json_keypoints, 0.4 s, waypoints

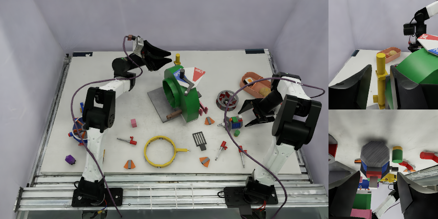R 311 -323 71, -8 36 -93, -96 -27 -2, 62. L 508 15 264, 9 -94 33, -99 -10 0, 31. Camera -165 18 971, 51 2 -86, -1 -100 -2
{"right": {"points": [321.2, -365.6, 182.7, 351.1, -311.4, 71.9, 271.8, -333.9, 70.2]}, "left": {"points": [496.3, 127.4, 224.1, 482.3, 12.2, 263.9, 533.1, 17.4, 264.1]}}

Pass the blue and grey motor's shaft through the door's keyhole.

{"right": {"points": [331.3, -370.7, 159.6, 360.3, -316.7, 48.6, 280.9, -335.2, 48.9]}, "left": {"points": [497.4, 127.4, 224.1, 482.2, 12.3, 263.9, 533.6, 17.1, 264.0]}}
